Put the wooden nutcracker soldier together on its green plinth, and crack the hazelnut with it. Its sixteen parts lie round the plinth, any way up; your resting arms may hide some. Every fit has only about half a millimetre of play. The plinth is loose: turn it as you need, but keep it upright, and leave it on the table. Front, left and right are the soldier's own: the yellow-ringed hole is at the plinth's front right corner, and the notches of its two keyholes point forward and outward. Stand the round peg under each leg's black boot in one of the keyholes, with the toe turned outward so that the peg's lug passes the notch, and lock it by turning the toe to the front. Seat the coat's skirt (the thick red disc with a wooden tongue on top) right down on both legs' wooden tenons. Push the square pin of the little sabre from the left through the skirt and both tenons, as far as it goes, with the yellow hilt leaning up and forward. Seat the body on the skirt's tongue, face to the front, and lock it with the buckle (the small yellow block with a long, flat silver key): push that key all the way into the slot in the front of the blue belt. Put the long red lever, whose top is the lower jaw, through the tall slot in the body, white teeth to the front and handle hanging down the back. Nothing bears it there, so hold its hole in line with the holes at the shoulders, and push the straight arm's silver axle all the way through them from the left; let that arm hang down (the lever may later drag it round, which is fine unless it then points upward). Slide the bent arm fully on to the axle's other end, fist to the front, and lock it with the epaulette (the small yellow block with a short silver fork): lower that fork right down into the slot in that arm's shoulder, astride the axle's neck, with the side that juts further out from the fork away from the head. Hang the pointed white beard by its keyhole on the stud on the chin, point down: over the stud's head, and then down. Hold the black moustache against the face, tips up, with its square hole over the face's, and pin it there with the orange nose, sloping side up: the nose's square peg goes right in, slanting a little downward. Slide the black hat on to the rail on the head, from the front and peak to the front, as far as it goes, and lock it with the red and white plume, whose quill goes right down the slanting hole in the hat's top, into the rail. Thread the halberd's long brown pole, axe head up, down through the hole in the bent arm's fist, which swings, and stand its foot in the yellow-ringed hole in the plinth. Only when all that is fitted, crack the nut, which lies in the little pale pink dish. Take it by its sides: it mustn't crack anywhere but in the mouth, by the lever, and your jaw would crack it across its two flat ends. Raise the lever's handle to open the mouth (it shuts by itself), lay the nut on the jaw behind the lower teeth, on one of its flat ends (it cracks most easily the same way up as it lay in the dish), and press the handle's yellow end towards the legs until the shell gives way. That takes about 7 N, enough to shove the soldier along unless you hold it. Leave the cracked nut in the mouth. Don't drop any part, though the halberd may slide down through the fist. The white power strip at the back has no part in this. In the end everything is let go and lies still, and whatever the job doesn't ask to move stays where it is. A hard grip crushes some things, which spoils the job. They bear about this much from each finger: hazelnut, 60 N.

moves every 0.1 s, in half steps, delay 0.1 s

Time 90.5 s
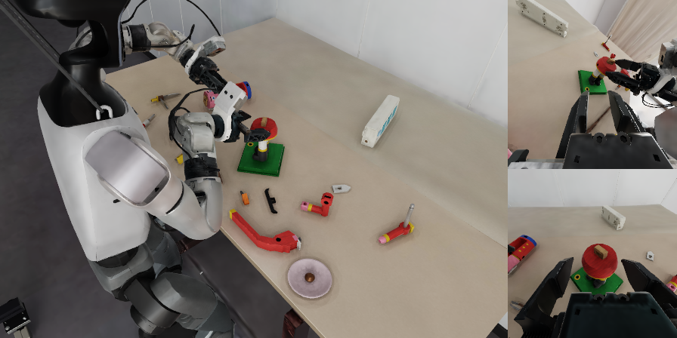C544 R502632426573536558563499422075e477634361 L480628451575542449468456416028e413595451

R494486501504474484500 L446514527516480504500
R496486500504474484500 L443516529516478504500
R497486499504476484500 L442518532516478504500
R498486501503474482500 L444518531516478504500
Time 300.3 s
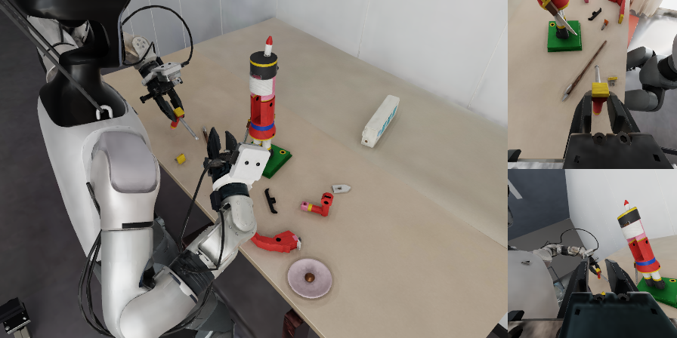C544 R484607388478469592584542534025e462625311 L451639441551572454435497424020e396581443

L467520535517498513490
L474516531513496511490
L480516525511496507490
L482518520508496507490
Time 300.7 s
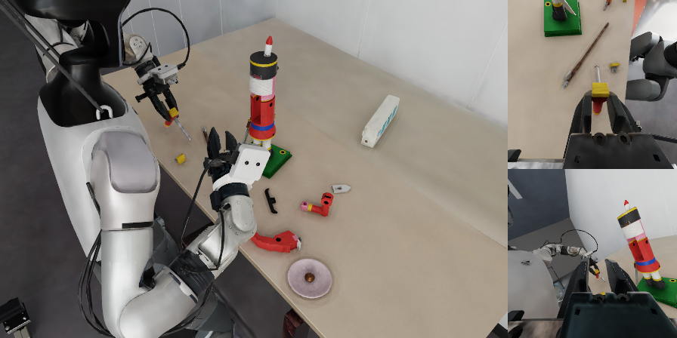C544 R484607388478469592584542534025e462625311 L447642445547578459435499424020e396580443

L485520518506498506490
L487520517506498506490
L490520515505496504490
L491520512505496504490
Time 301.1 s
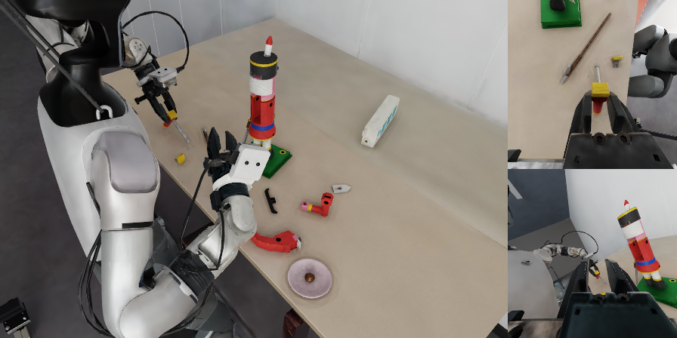C544 R484607388478469592584542534025e462625311 L446645446545580462436500423020e396581443

L492514509
L492508509
L493506511
L493504511
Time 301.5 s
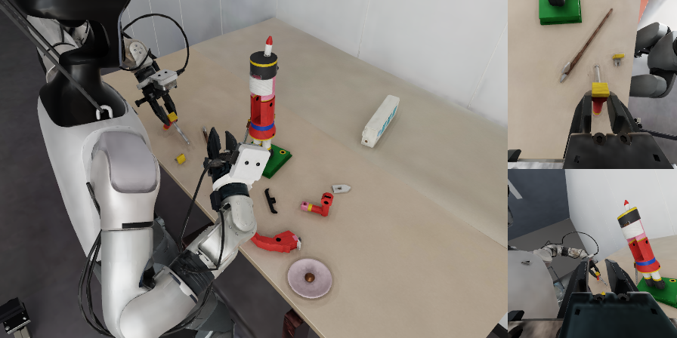C544 R484607388478469592584542534025e462625311 L446646446546580462436500423020e396581444

L493504511
L493504511
L493504508
L494502506
L495502503
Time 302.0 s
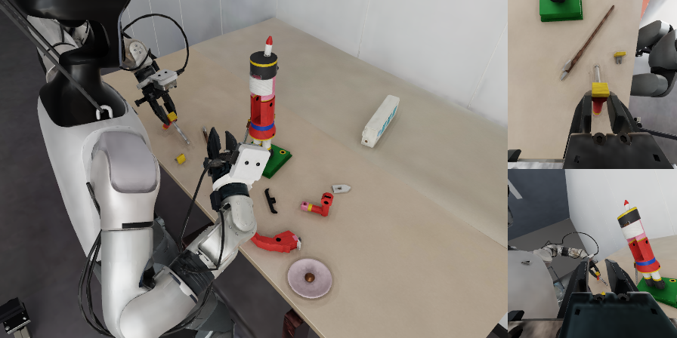C544 R484607388478469592584542534025e462625311 L445646447545581463436500423020e396581444

hold
hold
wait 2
L500502500
hold
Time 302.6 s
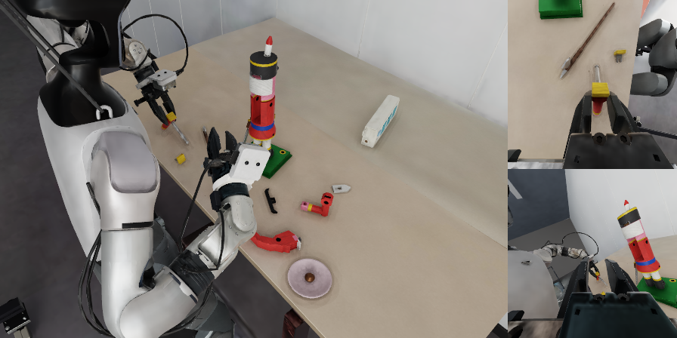C544 R484607388478469592584542534025e462625311 L445647448545582463437500423020e396581443

L500506500
L502508499
L502510499
L502512499
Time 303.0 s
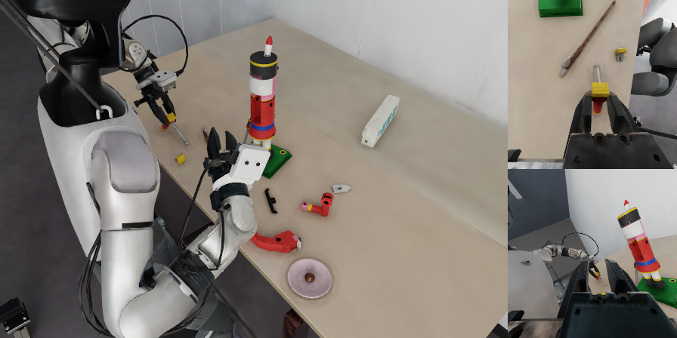C544 R484607388478469592584542534025e462625311 L444648448545582464437500422020e396582444

L502510499
L502508499499502498490
L502504499
L499504498
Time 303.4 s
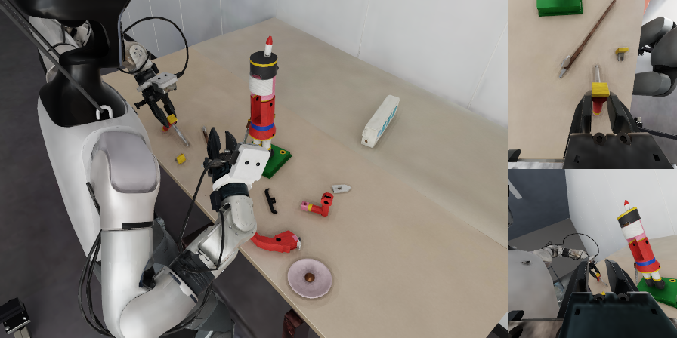C544 R484607388478469592584542534025e462625311 L445649448545581463436500423020e396583444

L500500500
hold
L500498500
hold
L500498500500500500514
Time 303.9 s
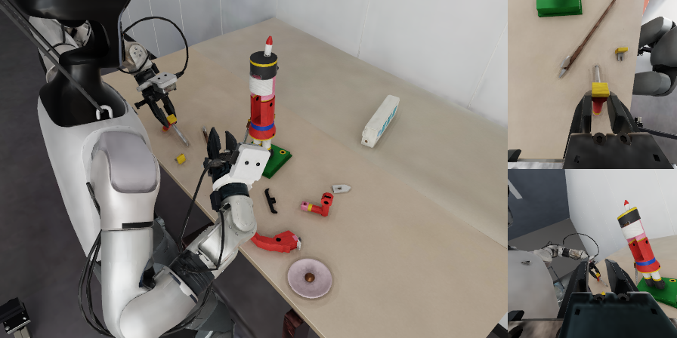C544 R484607388478469592584542534025e462625311 L445649448545581463436501423020e396583444

L500500500500500500513
L500498500500500500509
L498498501
L500500500
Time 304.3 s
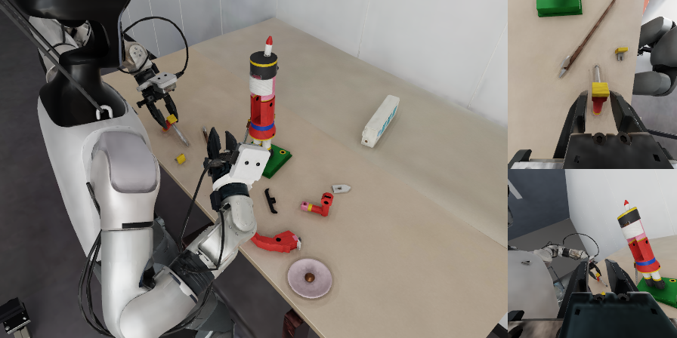C544 R484607388478469592584542534025e462625311 L445648448545581463436501423031e396582444

L500500500
L498494501
L495490503
L487476510
L483464515
L483464515
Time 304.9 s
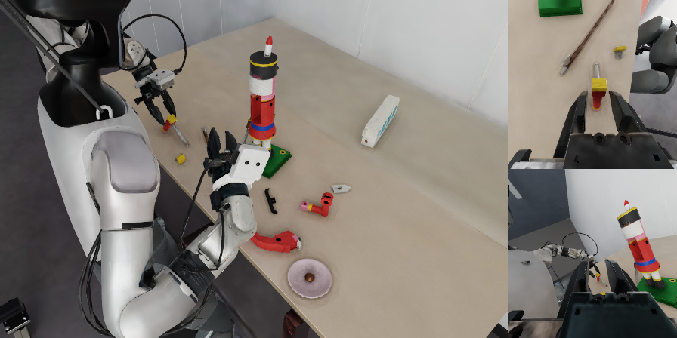C544 R484607388478469592584542534025e462625311 L443646449545582464436501423031e396581443

L488470512
L496482505
L499490503
L503496501
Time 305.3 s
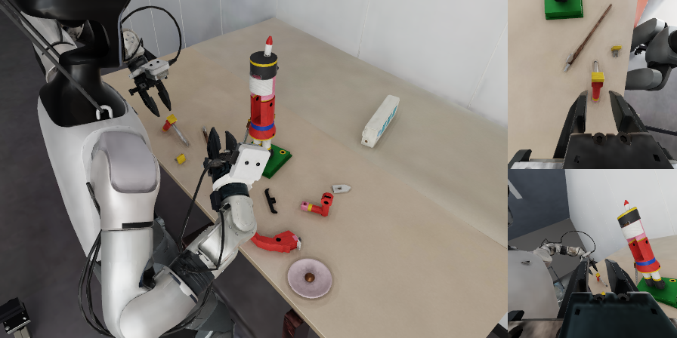C544 R484607388478469592584542534025e462625311 L440642451545582463436500423031e395578442

hold
hold
R505494501504502502508 L507488492497502499500
R512490500507502505508 L512480481494504501500
R523482500517500509505 L524466463490508503500
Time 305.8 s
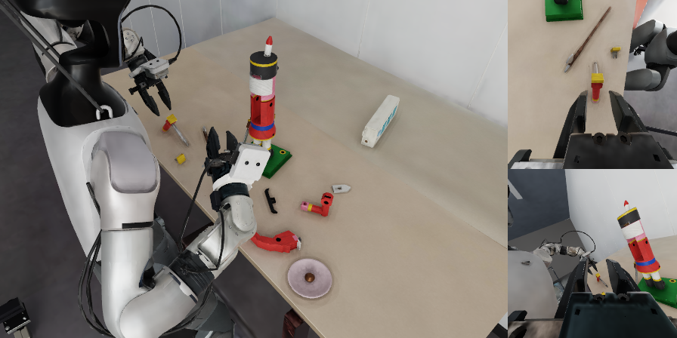C544 R485606388479468592584542534031e463626312 L441640450544581461435499424031e395578441

R531476501524498514500 L533458449486512504500
R526480501521498513500 L528462453489512504500
R526480501521498513500 L531466450486512504500
R526478501522496515500 L535466440486514504500
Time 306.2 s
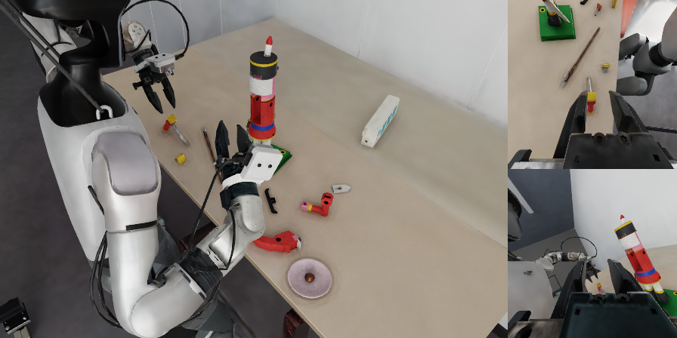C544 R489603388481456588582543539032e465628315 L446634443540579454431493428031e395577442

R531474501525496515500 L540464433485516502500
R528476500526494517500 L541470432487514501500
R528476500528494516500 L542478429487514498500
R526476501527494514500 L540480430490514499500
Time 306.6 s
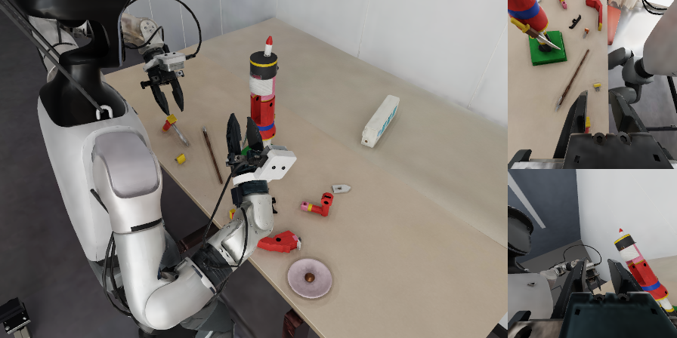C544 R495598388484440578576543548032e468631321 L454628430535574442424486437031e398582445

R523478500524492514500 L543490431493512495500
R519478501523492512500 L543498431493510492500
R517480502523492512500 L541504432493510492500
R513484502517492509500 L541510432494508490500
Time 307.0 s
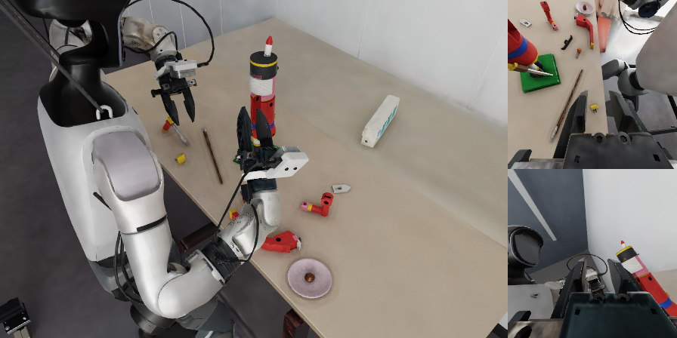C544 R498595389486430570572541556032e470633325 L461627420533569436420486442031e404588449

R510488501513494506500 L542518434496504489500
R505490501509494504500 L541524435496502489500
R501492502506496503500 L540528437496500486500
R498494501 L538534438496498486500e546564499
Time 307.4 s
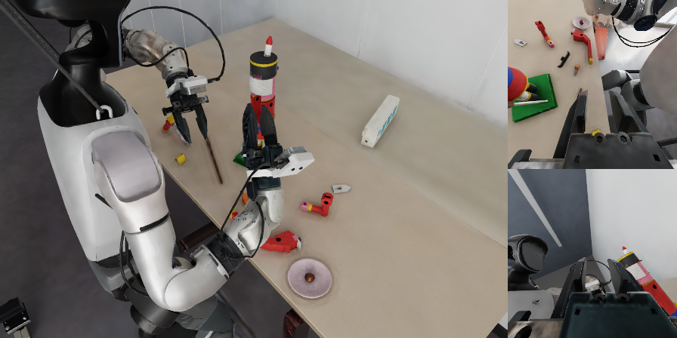C544 R500594389487424564570539560032e471634328 L470631407537564432417490445031e413598451

R497496502 L538538438495498484500e543570491
R497496502 L541542444499494482500
R497496502 L543544451501492481500
R497496502 L535546449500492484500
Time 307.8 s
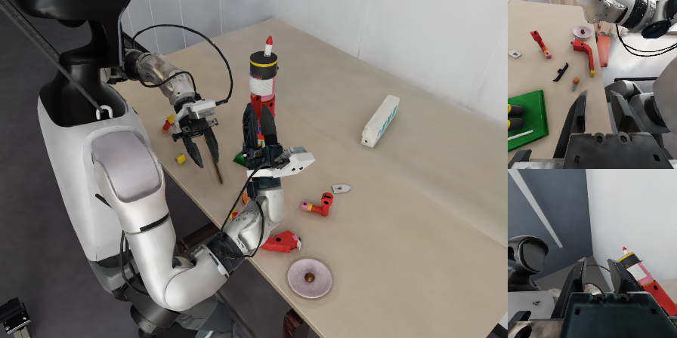C544 R500594389487424564569539561032e471634328 L475638397543558431418492443031e420608450

R498496501 L526530469500494488500
L523526473500496488500
L522526474498496489500
L520524467497496488500
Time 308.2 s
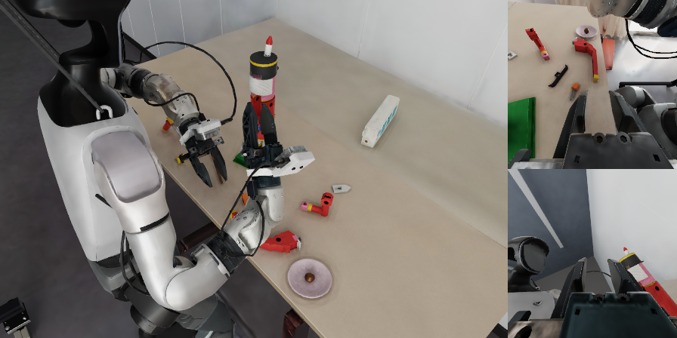C544 R500593389487424563569539561032e472634328 L479645391548555432421495439031e423615446

L516520477498496489500
L515512478498498489500
L512508481499500491500
L510504481499500491500
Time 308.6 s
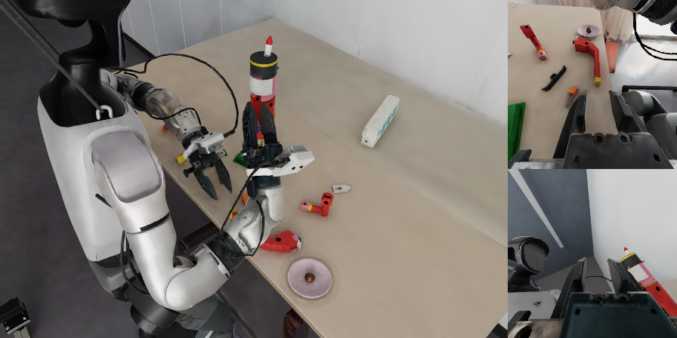C544 R500593389487424563569539561032e472634328 L482650387553553433423497437031e424620443

L508504482498500492500
L508504482498500492500
L508502482498500492500
L506500483498502492500
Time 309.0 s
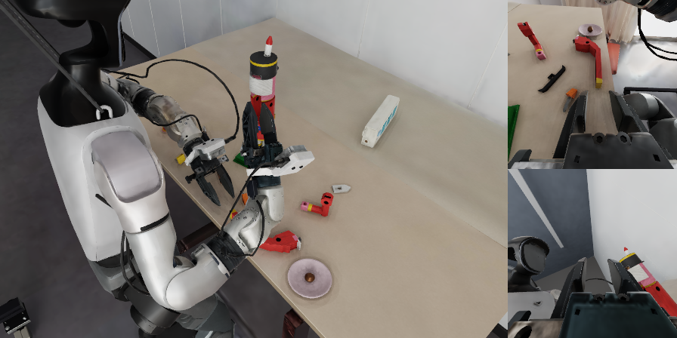C544 R500593389487424563569539561032e472634328 L483653386555551434424498435031e424622442

L504496484499502494500
L504492486499504494500
L502490487499504494500
L500492488500504496500
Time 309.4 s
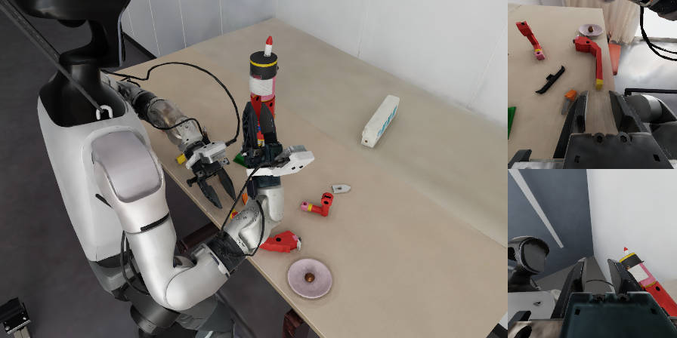C544 R500593389487424563569539561032e472634328 L484654386556551434424498435031e424623441

L500490488499504494500
L500490488500504496500
L498490489
L499494494
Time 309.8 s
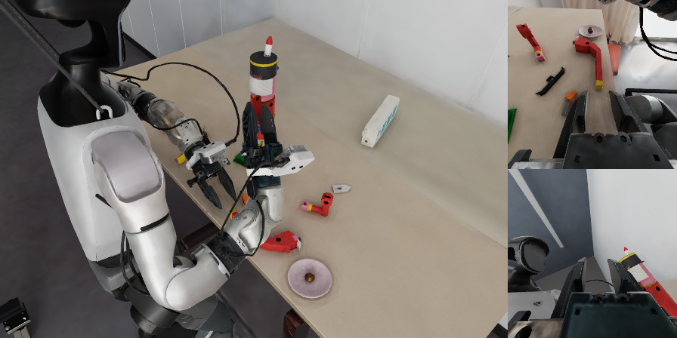C544 R500593389487424563569539561032e472634328 L484653385556550434424499435031e424623441

hold
hold
hold
L504504495
L507506489499500498500
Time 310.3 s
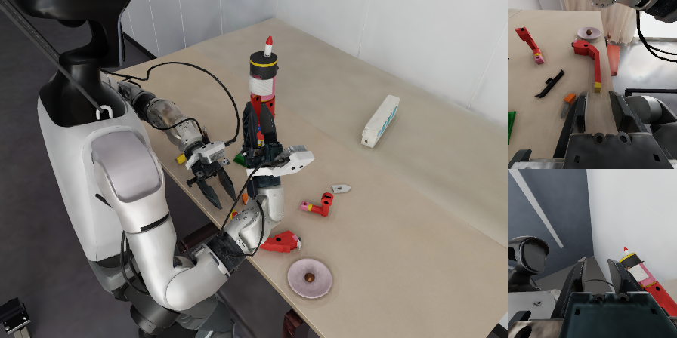C544 R500593389487424563569539561032e472634328 L484653384555550433423500436031e425624440

L515514482496498498500
L519518482
L515518486
L512516488
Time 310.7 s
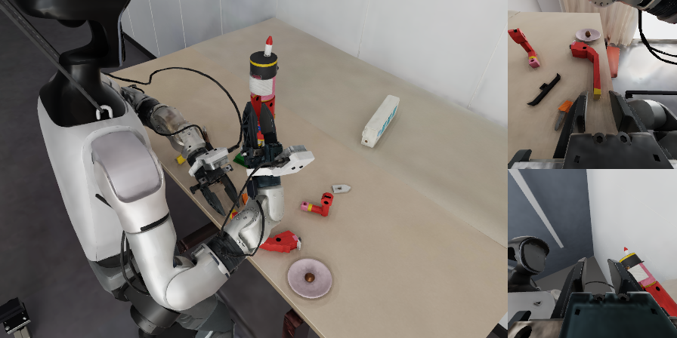C544 R500593389487424563569539561032e472634328 L486655380556548432423500436031e427626438

L512514488
L510510489
L509510492
L511508491
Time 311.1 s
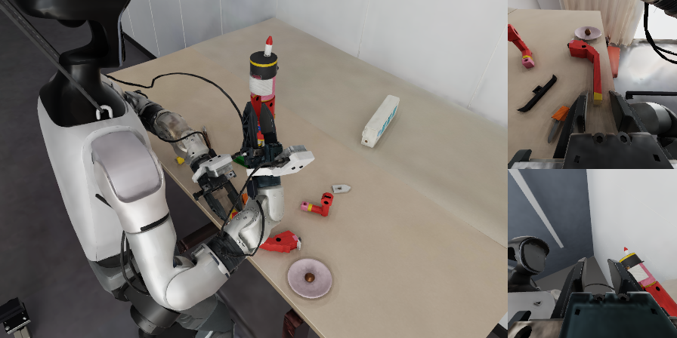C544 R500593389487424563569539561032e472634328 L488657379556548433423499436031e429627436

L511508491
L510508494
L509506495
L507504496
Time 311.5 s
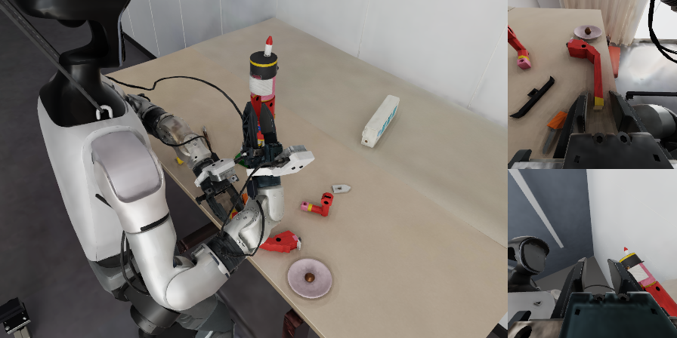C544 R500593389487424563569539561032e472634328 L489658377556548433423499436031e430628434

L503502498
L502500499499500498468
L502498499499500498468
L502500499499500498482
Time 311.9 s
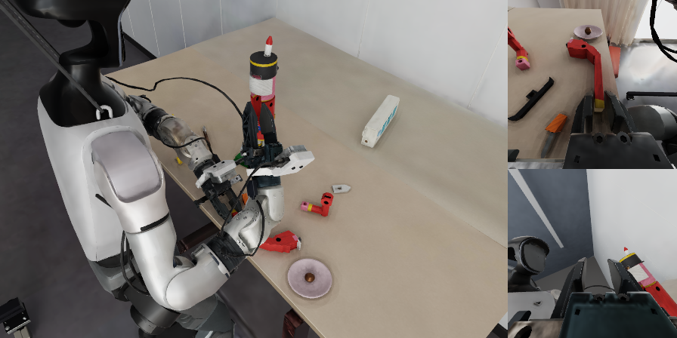C544 R500593389487424563569539561032e472634328 L490658376556548433423500436011e431628434

L500500500499500498490
L500500500500500500490
L500500500500500500489
hold
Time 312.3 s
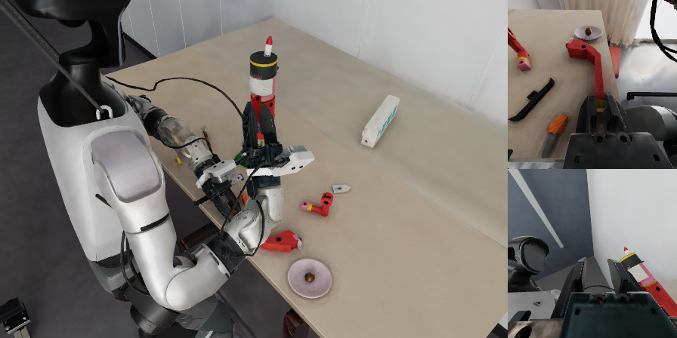C544 R500593389487424563569539561032e471635328 L490658377557548433423500436011e431628434

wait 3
R494500501
R488500500502500499500
R482502501503502501500
R480504502
R479504503502502499500
R481502504
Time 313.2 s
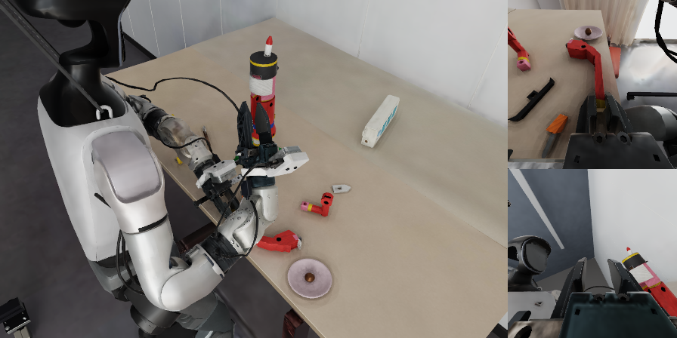C544 R497593388488422561569538562032e469635328 L490658377557548433423500436011e431628434

R481504504502502499500
R481504504
R486504504
R493504504
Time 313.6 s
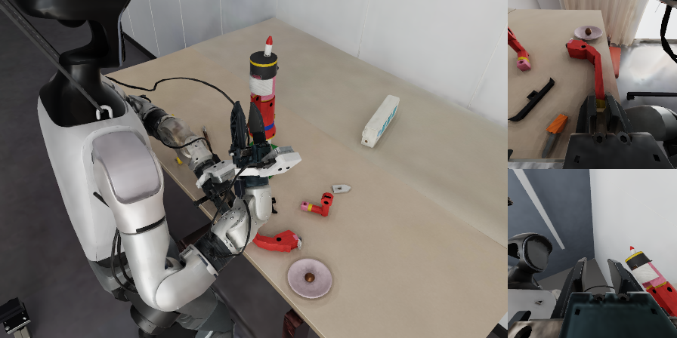C544 R495593389488421560570537562032e467636329 L490658377557548433423500436011e431628434

R497504502
R498504504
R497504502
R497504502
R497504502
hold
